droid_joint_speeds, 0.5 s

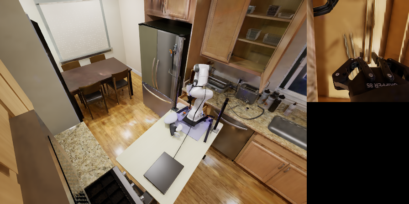R joints 32 39 2 -140 -59 166 6, 281 230 -126, -1 -21 -98, -100 7 -1, 37. Camera -1413 -451 1382, 58 49 -65, 65 -76 0

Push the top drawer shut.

[-0.31, -0.62, 0.46, -0.32, 0.54, -0.32, -0.44, 0.57]
